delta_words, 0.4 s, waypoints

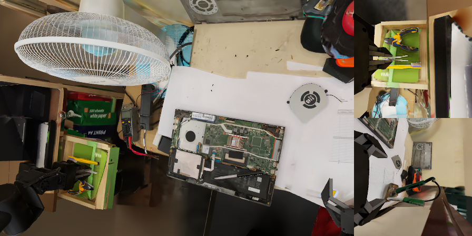R 61 750 -92, 2 29 96, 100 -2 -1, 107. L -735 795 -136, -2 100 1, 15 -1 99, 10. Camera 855, -44 90 4, 90 44 0

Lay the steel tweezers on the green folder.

L left 4 down 11 near 3 tipnear 1 close 10
